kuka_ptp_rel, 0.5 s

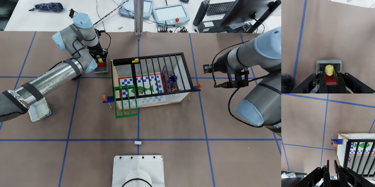R joints 50 -76 123 -91 109 228, 504 -342 253, 30 4 -95, -12 99 0, 22. L joints -53 -145 -45 -113 -124 -56, 721 250 35, 0 0 -100, 13 -99 0, 33. Camera 186 -8 796, 35 -2 -94, -1 -100 1

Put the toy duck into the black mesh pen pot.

R: GRIP(21.9)
L: PTP_REL {A1 -3.62, A2 5.86, A3 -16.73, A4 13.10, A5 -1.87, A6 3.82}
L: GRIP(0.4)
